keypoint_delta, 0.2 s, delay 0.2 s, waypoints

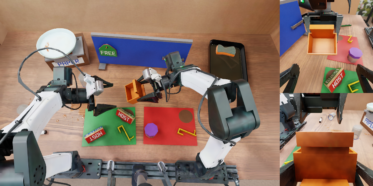R 2 650 336, -94 31 -17, -17 2 99, 76. L -107 625 302, 92 34 18, 20 -2 -98, 95. Camera 799, 1 89 45, 100 -1 0

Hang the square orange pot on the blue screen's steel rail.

R496498498493493533504490450 L499499504498503499499501499
